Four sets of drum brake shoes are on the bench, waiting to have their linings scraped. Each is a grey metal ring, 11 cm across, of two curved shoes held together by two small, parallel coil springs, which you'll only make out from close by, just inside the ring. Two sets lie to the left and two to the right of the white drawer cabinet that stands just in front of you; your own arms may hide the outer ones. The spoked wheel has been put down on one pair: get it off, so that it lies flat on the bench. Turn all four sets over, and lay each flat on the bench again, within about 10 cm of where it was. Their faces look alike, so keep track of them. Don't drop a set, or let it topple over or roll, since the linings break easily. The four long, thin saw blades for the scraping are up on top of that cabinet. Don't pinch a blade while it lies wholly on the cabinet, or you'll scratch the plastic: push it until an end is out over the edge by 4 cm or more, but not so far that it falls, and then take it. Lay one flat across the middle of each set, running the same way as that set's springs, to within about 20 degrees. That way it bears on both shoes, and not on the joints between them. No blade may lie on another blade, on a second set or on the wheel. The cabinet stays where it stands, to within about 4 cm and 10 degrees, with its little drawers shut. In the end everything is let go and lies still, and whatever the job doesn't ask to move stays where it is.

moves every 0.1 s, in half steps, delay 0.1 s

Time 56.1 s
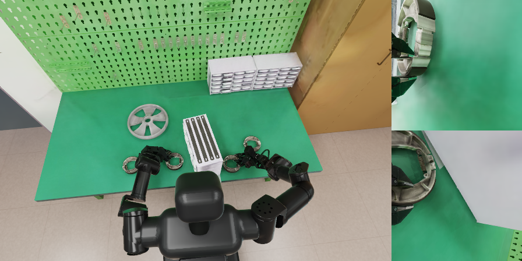C559 R559842401428558538547500588026e614746325 L458841405560574530456499590024e425784304

R497494506 L502494504
R498496504 L502496504
R498496502 L502498502
hold
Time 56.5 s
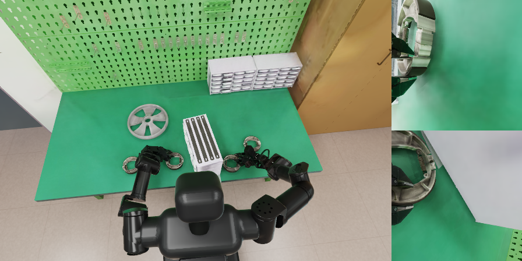C559 R559841401428558538547500588026e614747325 L458841406560574530456499590024e426784304

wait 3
R502506500 L500504500
R502512500 L500510500
R500514498 L500512500
R498512498 L500508500
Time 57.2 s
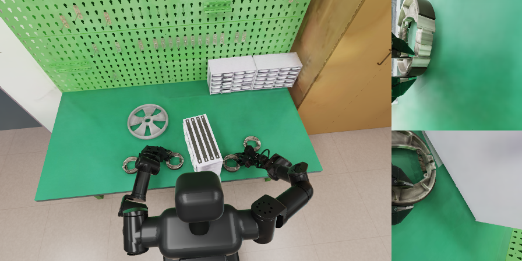C559 R559842401428557539547499588026e614747325 L458841406560574531456499590024e426784305

R500508498500500500521 L498508498498498500522
R498504498500500500521 L498508498498498500522
R500504498500500500518 L498506498498500500519
R500506496500500500506 L498506496498500502507
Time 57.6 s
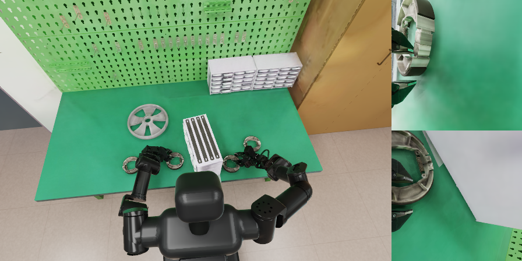C559 R558842402428557539547499588042e613748326 L458842406560574531455499590041e426784305

R500506496 L498504498
R500504498
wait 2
R509484495 L490476495502502502500
R515468491 L481450490504504504500
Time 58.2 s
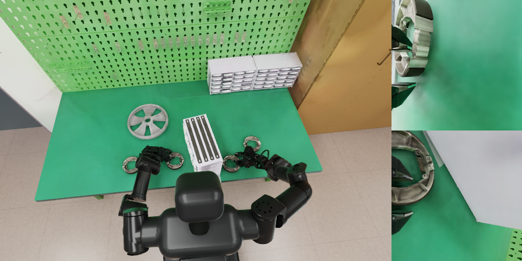C559 R558843401428557539547499588046e614747325 L458842406560574530456500590045e425784305

R519450496 L477438494511512513500
R514440499 L478440496516518518500
R494438519502504500500 L486454499518520522500
R476440536502506502500 L488468501518522524500
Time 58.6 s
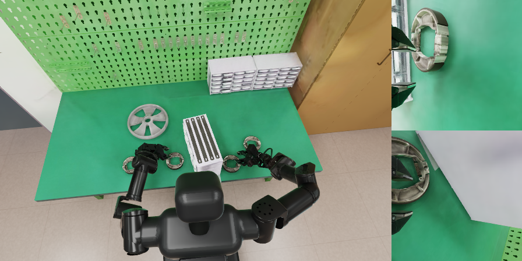C559 R561833401429558540549499587046e619741323 L453829405554578531467486593045e419782302

R475460526 L496484500509514513500e470484501
R477462530 L494482503509512513500e470484503
R470460535502504500500 L492478503514518520500
R466456537 L496478504513516515500
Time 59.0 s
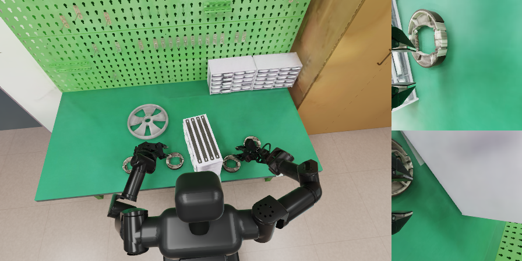C559 R557826406429557542550500586046e619737324 L452826405549581532478476595045e414780302

R464456535502504502500 L494480501513514515500
R466452541502506502500 L492476503514518520500
R466454535e495496508 L494480503511514515500
R468454535504504502500e495496506 L495478506513514515500
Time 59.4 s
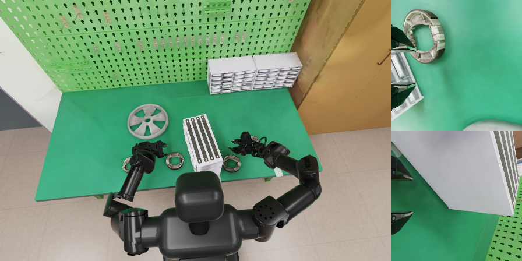C559 R550818414430556545553499585046e618735326 L451822405543584534492466594045e410778302

R468452537502508502500 L495476506514518520500e472478503
R469456531 L496478504511514515500e473478505
R470452533506504501500 L497478506513516515500
R472448537506508501500 L499476508514518518500
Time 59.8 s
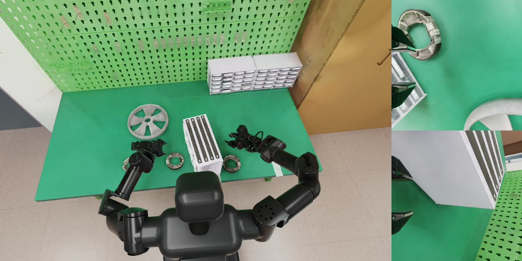C559 R545810420432555549557498582046e617733328 L450818406536586537507458591045e406774302

R473450531504506502500 L497478506513514515500
R470450533504506502500 L499478506513516515500
R470448537504508500500 L499476508514518520500
R471452531506506501500 L499478510511514515500
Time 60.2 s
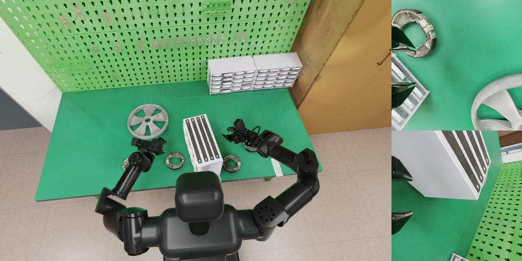C559 R541802427435554554562496578046e615731331 L449814407530586541523452585045e403772303

R467454531506506501500 L503476510513514513500
R460454534504508500500 L501474510514518518500
R461456528504504502500 L503478508511514515500
R459458528504504502500e480502518 L503478510513514515500
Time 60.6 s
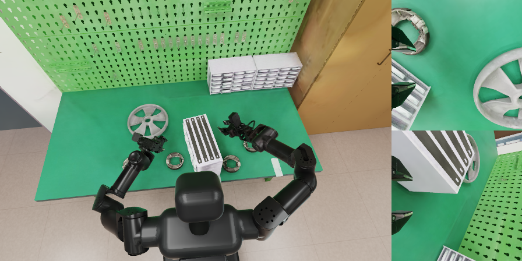C559 R534793434438552559566494575046e612729335 L449810409525585545538448577045e401769304

R456462534504508500500 L505476513514518520500
R457466528504506500500 L503478510513514515500
R457470526504506500500 L507476513513516515500
R452464533504508500500 L507474515514518520500
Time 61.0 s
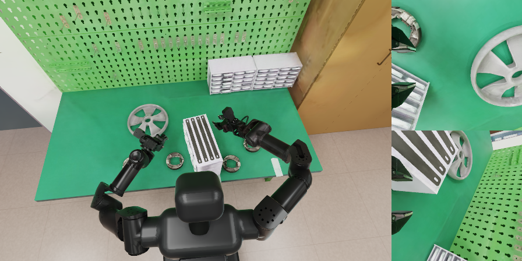C559 R527787440442551563570492571046e607729339 L450806411520584550552447567045e400767306

R453466525 L507476513511514515500
R455480524502504500500 L509476513513516515500
R457492528502506500500 L508470517518520522500
R452504519 L512466521518524524500
